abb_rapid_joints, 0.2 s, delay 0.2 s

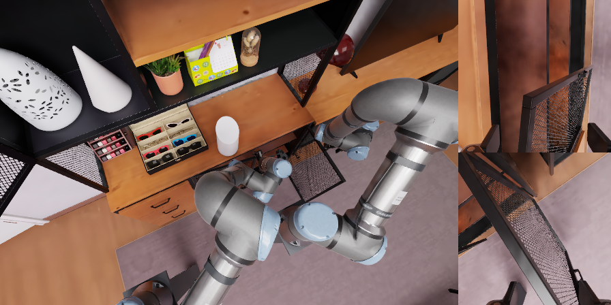R joints -139 -138 -119 -15 96 -16, 242 -747 -481, 6 8 -99, -56 -82 -10, 63. L joints -149 -153 -86 -15 114 34, 359 -346 -472, 47 0 -88, -88 0 -47, 87. Camera 53 -28 644, 35 -17 -92, -44 -90 0
T_ROB_R: MoveAbsJ [-139.5,-138.3,-118.8,-14.5,95.8,-15.6], vmax, fine, tool0;
T_ROB_R: g_MoveTo 63.0;
T_ROB_L: MoveAbsJ [-148.8,-153.5,-86.4,-15.1,113.8,34.1], vmax, fine, tool0;
T_ROB_L: g_MoveTo 87.3;

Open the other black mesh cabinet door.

T_ROB_R: g_MoveTo 63.3;
T_ROB_L: MoveAbsJ [-148.9,-154.1,-85.7,-15.2,114.1,33.9], vmax, fine, tool0;
